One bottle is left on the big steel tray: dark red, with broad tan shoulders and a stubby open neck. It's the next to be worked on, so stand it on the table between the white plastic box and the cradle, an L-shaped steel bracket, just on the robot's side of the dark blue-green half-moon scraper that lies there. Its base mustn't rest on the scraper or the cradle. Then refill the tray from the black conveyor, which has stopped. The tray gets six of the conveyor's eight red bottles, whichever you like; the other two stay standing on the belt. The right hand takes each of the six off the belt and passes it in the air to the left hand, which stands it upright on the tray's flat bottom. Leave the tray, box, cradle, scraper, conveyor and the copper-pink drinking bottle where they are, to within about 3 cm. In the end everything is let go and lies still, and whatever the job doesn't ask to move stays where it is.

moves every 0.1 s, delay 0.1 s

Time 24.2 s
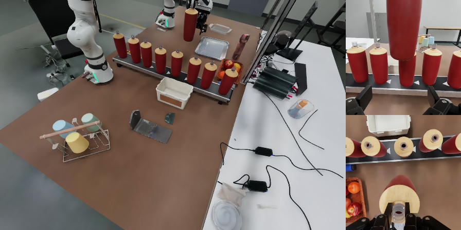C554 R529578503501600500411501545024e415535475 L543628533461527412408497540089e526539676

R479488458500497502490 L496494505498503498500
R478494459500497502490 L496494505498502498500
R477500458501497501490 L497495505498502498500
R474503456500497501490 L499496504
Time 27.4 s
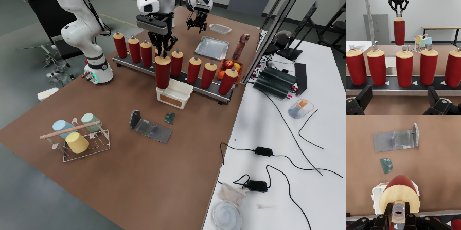C554 R489600404500600501411499545024e385525463 L542626534459526413409500542089e525537677

R485536472499496500490
R488541475499496500490
R491544478499496500490
R494548484499496501490
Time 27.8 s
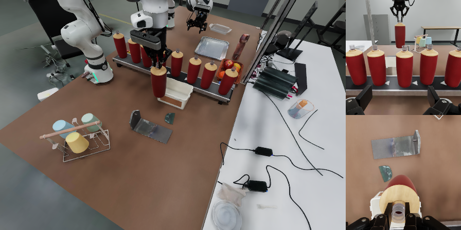C554 R484609396500600501411500545024e385525462 L542626534459526413409500542089e526537677

R496551489499496501490
R498550492499496501490
R499551495499496500490
R499550497499496500490
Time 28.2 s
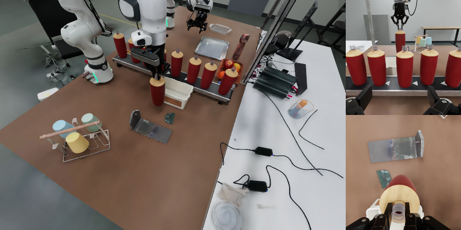C554 R483623392500600501411500545024e388525460 L542626534459526413409500542089e526538677

R498547498500496500490
R498535499500496500490
R498530500500496500490
R499525500500496500490
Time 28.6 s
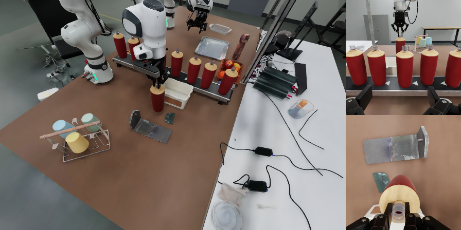C554 R483636392500600500411500545024e392526458 L542626534459526413409500542089e526538677

R499522500500496500490
R499521501500496500490
R499519501500497500490
R499516501500497500490
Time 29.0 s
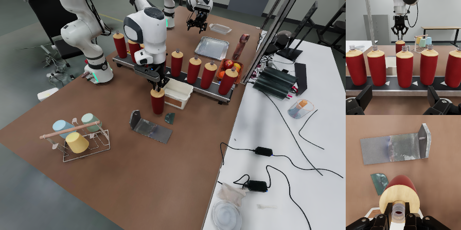C554 R483641391499600500411500545024e394527457 L542626534459526413409500542089e526538677

R499514501500497500490
R500513501500497499490
R500514501500497499490
R499514501501497500490
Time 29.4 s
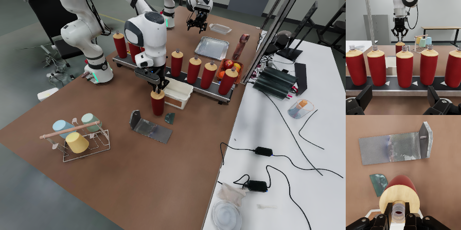C554 R483644391499600500411500545024e395527456 L542626534459526413409500542089e526538677

R499512502501497500490
R499509501501497500490
R500507501501497499490
R500505501500496499490
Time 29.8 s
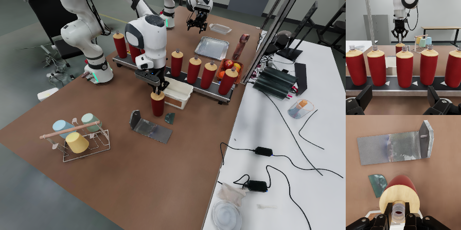C554 R483646391499600500411499545024e396528455 L542626534459526413409500542089e526538677

R499504501500496499490
R499505501500496500490
R498504502
R499503502
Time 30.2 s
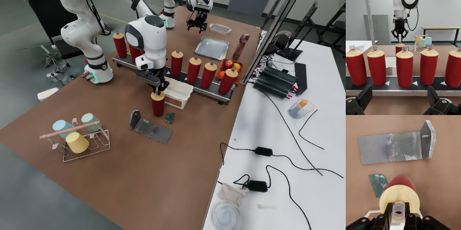C554 R483647391500600500410500543024e396528455 L542626534459526413409500542089e526538677

R499502501
R499502501
R499502501
R499502501
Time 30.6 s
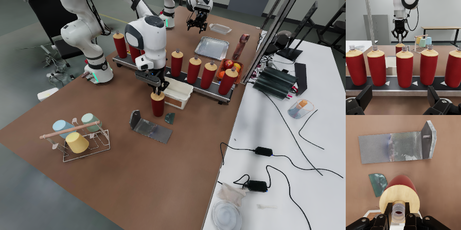C554 R483647391500600500409500542024e396528455 L542626534459526413409500542089e526538677

R499502501
R499502501
R499502501
R499502501
R499502501
R499502501
R499502501501500500537
R499502501501500500537
R499502502501500500537
R500501501500500500528
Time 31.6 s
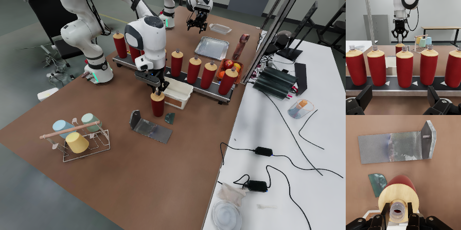C554 R482648391500600500409500542038e396528455 L542626534459526413409500542089e526538677

R502499501500500500516
R503498500
R502498499
R502498498
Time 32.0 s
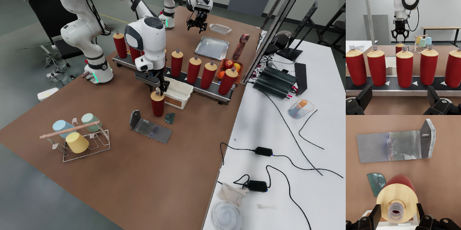C554 R482648392500600500409499542060e396528455 L542626534459526413409500542089e526538677

R501498498
R502498498
R502498499
R502498499
hold
R501484501
R501469503
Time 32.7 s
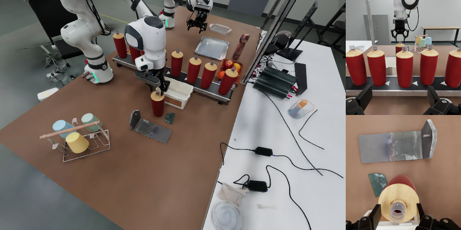C554 R483647391500600500409500542060e395528455 L542626534459526413409500542089e526538677

R501451507
R500437510
R502433520
R504435529
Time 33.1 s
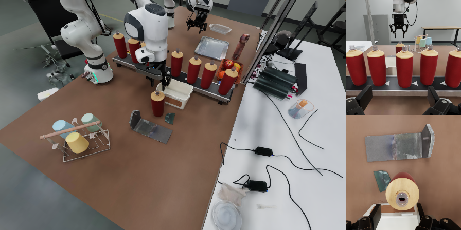C554 R485635392500600501409500541060e393527457 L542626534459526413409500542089e526538677

R507453539
R509471545
R508485543
R508496543
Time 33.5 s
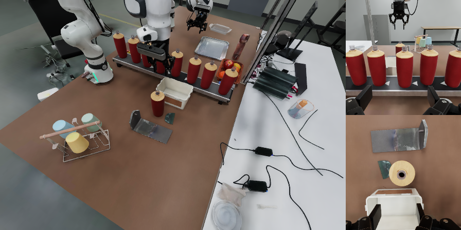C554 R489620402501600501409501541060e387525462 L542626534459526413409500542089e526538677

R507501544
R506502542
R505503545
R504502546
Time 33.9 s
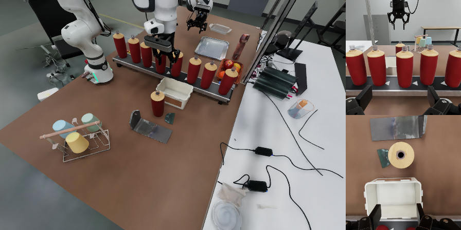C554 R494619415501600501409500540060e387525464 L542626534459526413409500542089e526538677

R503502544
R503502545
R503502546
R502502544
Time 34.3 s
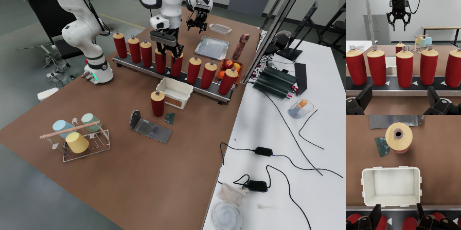C554 R499620428500600501408500540060e388525466 L542626534459526413409500542089e526538677

R503502545
R504502545
R504502542
R505503543
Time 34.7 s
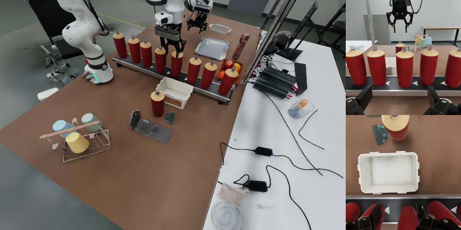C554 R502620441500600501408500540060e388525468 L542626534459526413409500542089e526538677

R507503544
R508503541
R510504542
R512504541
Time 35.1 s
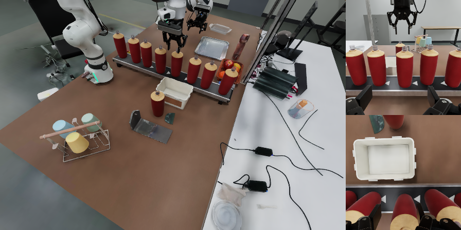C554 R505620454500600501408500540060e388525469 L542626534459526413409500542089e526538677

R514504538
R513504527
R513504522
R512504518
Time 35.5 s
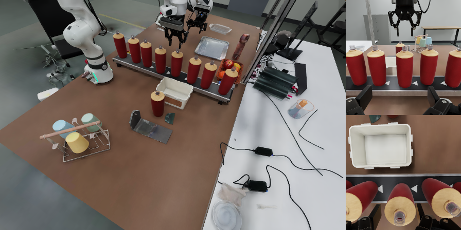C554 R507620465500600501408500540060e390525471 L542626534459526413409500542089e526538677

R512504517
R511504516
R509504514
R508504512
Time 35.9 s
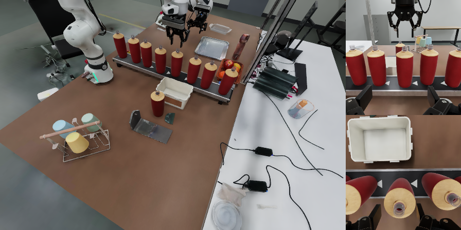C554 R509621470500600501409500540060e392525471 L542626534459526413409500542089e526538677

R508503511
R508503510
R508503510
R506503508
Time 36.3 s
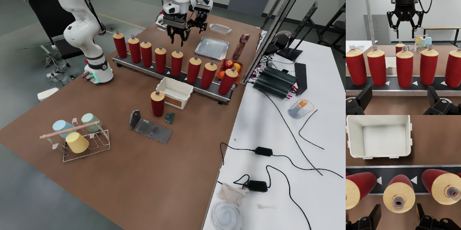C554 R510621473500600501409499541060e393526471 L542626534459526413409500542089e526538677

R505503505
R504503503
R504503501
R504503501
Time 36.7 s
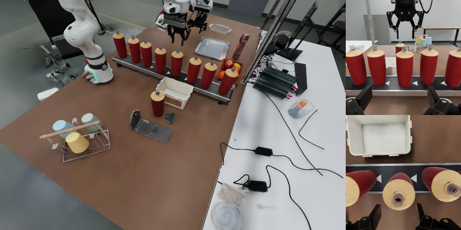C554 R511621475500600501409499541060e393526471 L542626534459526413409500542089e526538677

R503503500
R503502499
R502501497
R501500496
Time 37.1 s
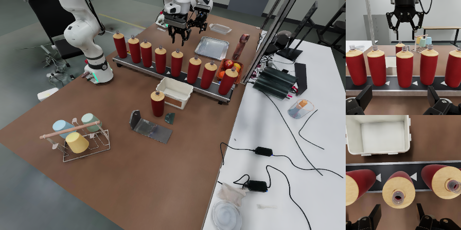C554 R512622476500600502409499542060e394526471 L542626534459526413409500542089e526538677

R500499495
R499499496
R498499498
R498499499
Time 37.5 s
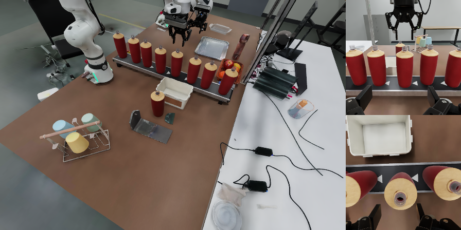C554 R512622475500600501409499542060e395526471 L542626534459526413409500542089e526538677

R498499500
R498499500
R498499500
R498499500
R498499500
R498499500
R498499500
R498499500
R498508500
R498515500
R499517500
R500521500
R502521501
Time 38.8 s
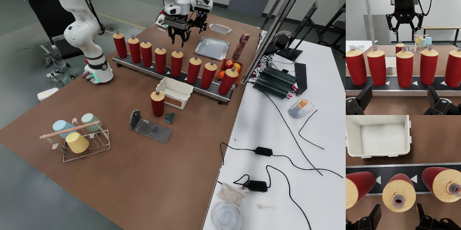C554 R511623475498600500409499542060e395526471 L542626534459526413409500542089e526538677

R503521501
R504520501
R504519501
R504518500
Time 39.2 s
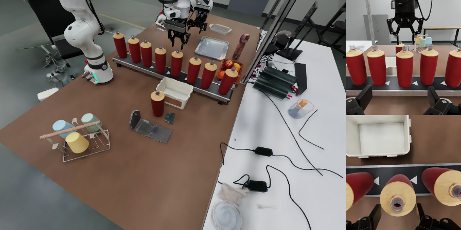C554 R511627475498600500409498542060e396526471 L542626534459526413409500542089e526538677

R504517500
R504515500
R504512501
R503510501
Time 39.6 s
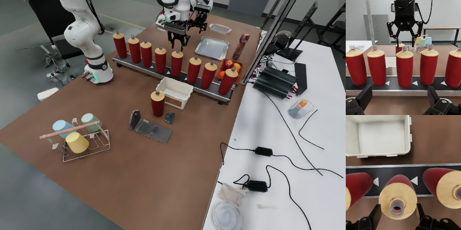C554 R511630475498600500409498542060e397527470 L542626534459526413409500542089e526538677

R503508501
R503507500
R503507500
R503507500
R502507500
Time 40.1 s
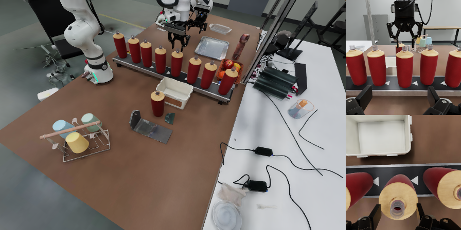C554 R511631475499600500409499542060e397527470 L542626534459526413409500542089e526538677

R502505500
R501503500
hold
hold
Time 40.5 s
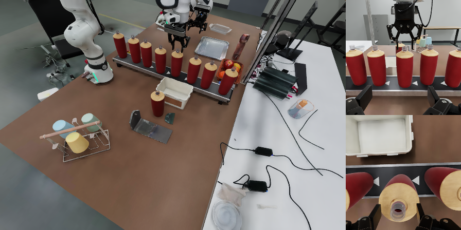C554 R512632475499600500409499542060e398527470 L542626534459526413409500542089e526538677

hold
hold
R500499500500500500460
R500499500500500500460
R500499500500500500460
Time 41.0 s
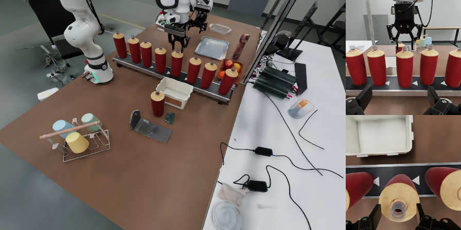C554 R512632475500600500409499542052e398527470 L542626534459526413409500542089e526538677

R500499500500500500460
R500499500500500500472
R500499500500500500477
R500499500500500500477
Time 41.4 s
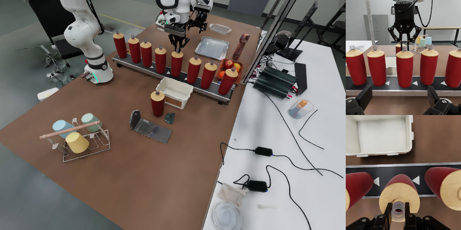C554 R512632475500600500409499542023e398527470 L542626534459526413409500542089e526538677

R500499500500500500477
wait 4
R503484506
R506468512
R513451524
R518438534
R522442541
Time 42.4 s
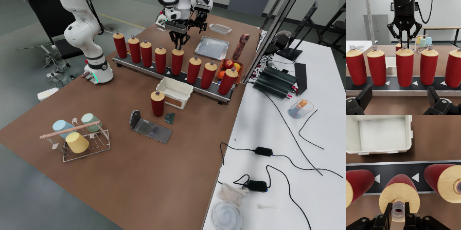C554 R513627478499600500409499542023e398527471 L542626534459526413409500542089e526538677

R523452543
R523465541
R526477540
R528483541
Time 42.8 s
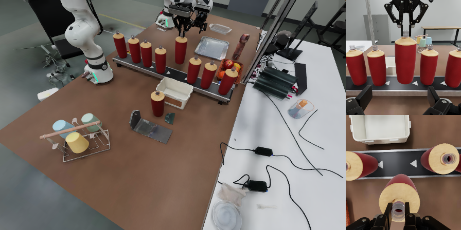C554 R518613491501600500409501542023e400528473 L542626534459526413409500542089e526538677

R529486541
R530486543
R529485543
R527484541
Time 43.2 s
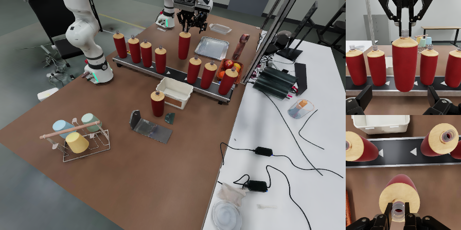C554 R524611502501600499409501543023e407531474 L542626534459526413409500542089e526538677

R522485531
R519486526
R516487522
R514487520
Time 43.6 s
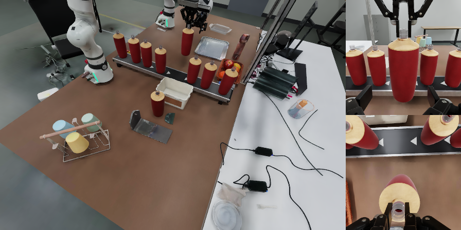C554 R530609512500600500410500543023e415534476 L542626534459526413409500542089e526538677

R513487519
R511488517
R510489515
R509490513
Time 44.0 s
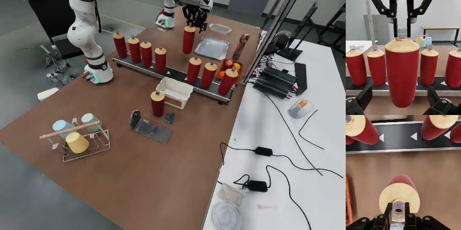C554 R533608516500600500410500543023e419537477 L542626534459526413409500542089e526538677

R508490512
R508489512
R507489511
R505490509
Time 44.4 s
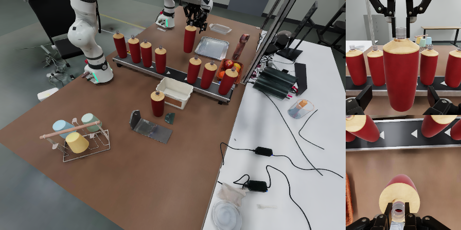C554 R534608519500600500410500543023e421539478 L542626534459526413409500542089e526538677

R504491507
R502492505
R502492504
R501491504
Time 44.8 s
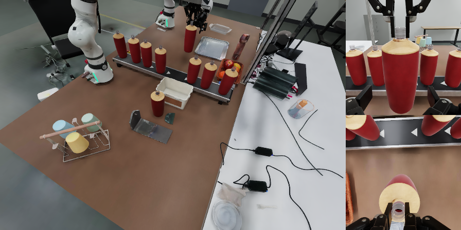C554 R535608520500600500410500543023e422539479 L542626534459526413409500542089e526538677

R501491504
R502492504
R502495503
R502498502
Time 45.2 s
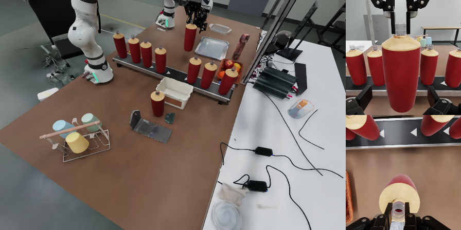C554 R535606520500600500409500542023e423540479 L542626534459526413409500542089e526538677

hold
hold
hold
hold
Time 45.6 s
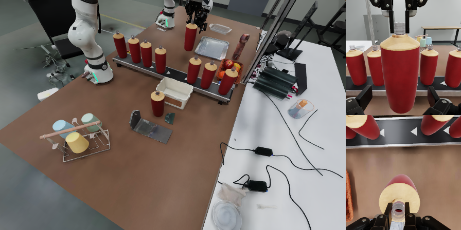C554 R536606521499600500409499542023e423540479 L542626534459526413409500542089e525538677

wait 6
L495500490
L490500480
L486500471
L486500467
L489503466
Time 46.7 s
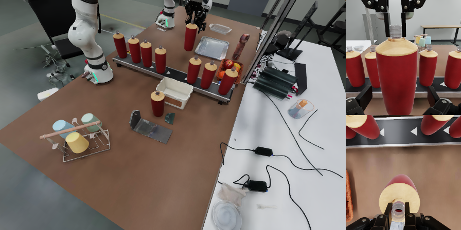C554 R536606521499600500409499542023e424540479 L538625531459527413410501543089e525538676

L496505473
L500506476
L501506478499499502500
L501505479
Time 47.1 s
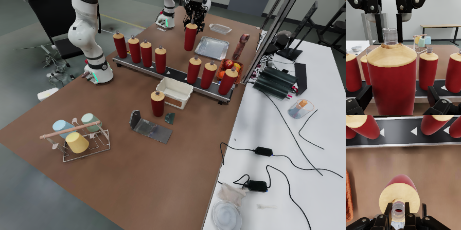C554 R536605521499600500409499542023e423540479 L535625526459528413410501543089e525539673

L499505479
R499501499 L498505480
R499501499 L498506481
L498505481
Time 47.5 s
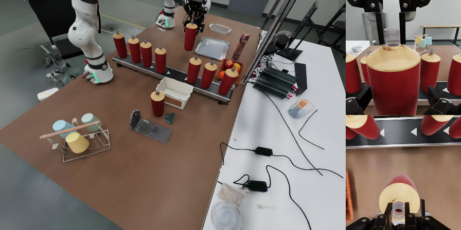C554 R535605521499600500409499542023e423540479 L534625522459528413410500543089e525541671

L499505483
L499505485
L500506488
L501506490
